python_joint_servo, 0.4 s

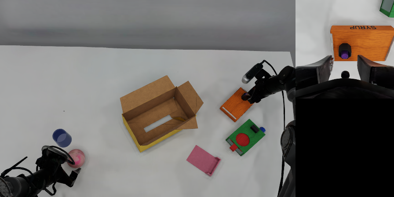R joints -19 141 -111 17 59 -67, 510 -365 85, 21 21 -96, -70 71 0, 42. L joints 34 99 -14 78 -29 -16, 220 324 71, 49 -26 -83, 49 87 1, 89. Camera 37 43 1065, 41 0 -91, 2 -100 1
right.servo_j([-0.327, 2.466, -1.935, 0.300, 1.023, -1.162])
right.gripper.move(0.042)
left.servo_j([0.597, 1.727, -0.240, 1.364, -0.510, -0.275])
left.gripper.move(0.089)

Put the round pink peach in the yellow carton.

left.servo_j([0.594, 1.728, -0.239, 1.360, -0.525, -0.278])
left.gripper.move(0.090)
